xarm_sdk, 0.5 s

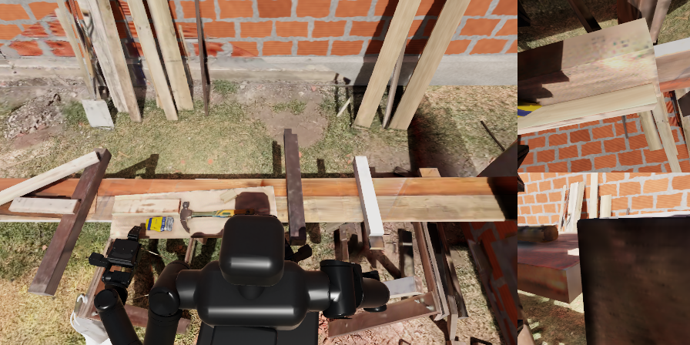R 295 -35 37, 88 38 -28, -27 -9 -96, 105. L 294 503 30, 95 -2 -31, 30 -22 93, 105. Camera -179 -38 1210, 55 3 -83, 2 -100 -2
right.set_servo_cartesian([294.6, -34.5, 36.6, -106.4, 1.2, -67.0])
right.set_gripper_position(850)
left.set_servo_cartesian([293.9, 502.9, 30.2, 108.5, -11.8, 84.8])
left.set_gripper_position(850)

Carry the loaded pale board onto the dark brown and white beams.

right.set_servo_cartesian([316.0, -35.0, 23.4, -100.0, 0.2, -73.8])
right.set_gripper_position(849)
left.set_servo_cartesian([309.3, 507.2, 19.9, 101.2, -6.5, 85.7])
